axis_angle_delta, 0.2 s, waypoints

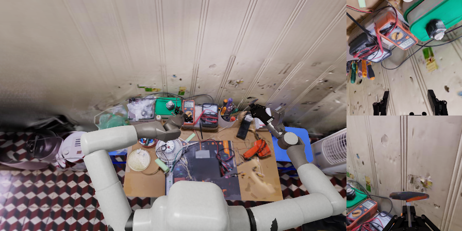R 559 -385 365, 85 53 -7, 53 -85 -2, 4. L 534 -18 342, 64 -27 -72, 59 77 24, 69. Camera 34 53 1361, 43 -1 -90, -3 -100 -1

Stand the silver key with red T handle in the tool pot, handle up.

right position: 0.3 0.0 -1.8; rotation: 0.33 -0.21 -0.92 0.8; gripper: 0.0
left position: 0.0 0.0 0.0; rotation: -0.85 -0.08 -0.53 0.1; gripper: 7.0
